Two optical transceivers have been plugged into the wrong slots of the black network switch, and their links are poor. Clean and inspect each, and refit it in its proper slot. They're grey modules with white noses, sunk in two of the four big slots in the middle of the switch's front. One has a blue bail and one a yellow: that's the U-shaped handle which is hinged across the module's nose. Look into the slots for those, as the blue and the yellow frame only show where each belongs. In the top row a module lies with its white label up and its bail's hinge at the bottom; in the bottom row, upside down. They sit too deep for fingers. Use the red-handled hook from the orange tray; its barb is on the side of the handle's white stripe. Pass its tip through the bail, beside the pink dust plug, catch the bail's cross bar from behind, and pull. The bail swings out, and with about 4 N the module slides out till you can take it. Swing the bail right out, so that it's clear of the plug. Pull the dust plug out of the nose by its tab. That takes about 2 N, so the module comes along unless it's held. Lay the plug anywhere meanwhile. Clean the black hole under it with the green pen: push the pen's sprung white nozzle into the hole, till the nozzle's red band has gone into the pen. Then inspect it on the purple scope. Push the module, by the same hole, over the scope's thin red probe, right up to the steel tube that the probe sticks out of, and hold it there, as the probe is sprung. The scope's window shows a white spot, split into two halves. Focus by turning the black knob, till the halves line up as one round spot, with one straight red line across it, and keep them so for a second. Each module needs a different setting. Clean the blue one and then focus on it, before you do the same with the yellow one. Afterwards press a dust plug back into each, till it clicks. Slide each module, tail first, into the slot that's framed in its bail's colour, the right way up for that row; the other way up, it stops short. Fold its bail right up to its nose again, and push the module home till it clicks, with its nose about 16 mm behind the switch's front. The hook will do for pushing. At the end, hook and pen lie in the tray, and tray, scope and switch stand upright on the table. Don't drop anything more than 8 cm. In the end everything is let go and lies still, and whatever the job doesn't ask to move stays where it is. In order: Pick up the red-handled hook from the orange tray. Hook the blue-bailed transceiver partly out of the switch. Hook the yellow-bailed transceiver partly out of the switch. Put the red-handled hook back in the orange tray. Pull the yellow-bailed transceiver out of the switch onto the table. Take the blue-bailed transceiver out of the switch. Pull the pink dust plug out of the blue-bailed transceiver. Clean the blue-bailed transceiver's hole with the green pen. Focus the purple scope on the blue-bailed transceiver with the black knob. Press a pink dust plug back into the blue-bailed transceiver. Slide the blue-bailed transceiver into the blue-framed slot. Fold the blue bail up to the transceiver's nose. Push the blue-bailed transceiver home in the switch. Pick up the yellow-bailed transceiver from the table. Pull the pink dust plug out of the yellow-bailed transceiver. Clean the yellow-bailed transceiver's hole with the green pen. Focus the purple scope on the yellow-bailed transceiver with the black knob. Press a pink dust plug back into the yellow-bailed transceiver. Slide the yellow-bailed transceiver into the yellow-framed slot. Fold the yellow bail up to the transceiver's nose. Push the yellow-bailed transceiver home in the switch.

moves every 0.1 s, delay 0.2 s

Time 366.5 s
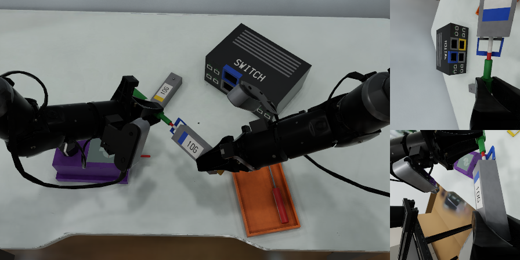C561 R508636306417556497552578534024 L489640332571554544468582452015

L512494491502502499490
R500499502 L514494489502502499490
L513494491503503499490
L511494493503503500490
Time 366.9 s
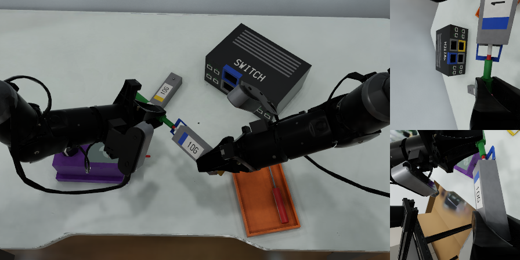C561 R508636306418557497552578534024 L490641331570555546469581451015

R499499502 L510494494503504500490
R499498502 L510494494503504499490
R500499501 L511494494502504499490
R499499501 L511494494502504499490
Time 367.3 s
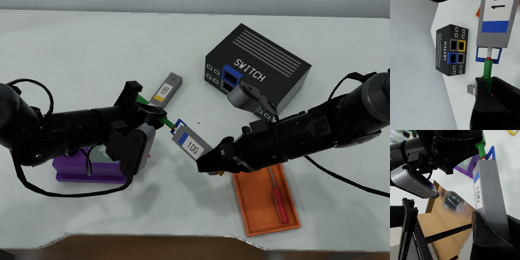C561 R508636306418557497552578534024 L490640331569555547469581451015

R499499501 L510494494502504499490
R500498502 L510494494502504499490
R500499502 L510494494502504499490
R499498502 L510494494502504499490
R499499501 L510494494502504499490
R500499501 L509495495502504499490
R500499502 L507495496502503499490
R499499502 L505496498
R499499502 L505496498
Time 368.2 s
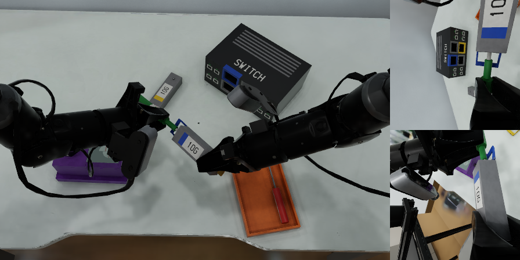C561 R508636306418557497552578534024 L491640330570555546468582452015

R500498502 L505496498
R499499502 L505496498
R499499502 L505496498
R499498502 L505496498
R500498502 L504496499
R500499502 L504497499
R499499502 L504497499
